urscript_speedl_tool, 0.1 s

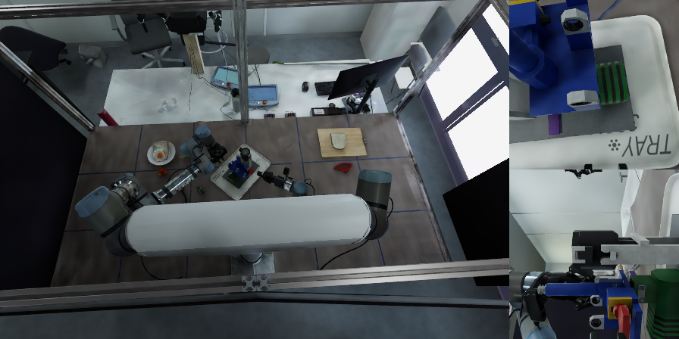R 29 1494 662, -92 0 40, 0 100 0, 20. L -224 1507 763, 23 97 -10, -69 9 -72, 25. Camera 1651, 0 91 42, 100 0 0

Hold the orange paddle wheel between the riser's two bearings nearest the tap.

speedl(in_tool([0.000, 0.000, 0.000, 0.00, 0.00, 0.00]), a=5) # right
rq_move(195) # right
speedl(in_tool([-0.068, 0.199, -0.138, 0.09, -0.85, 0.39]), a=5) # left
rq_move(184) # left
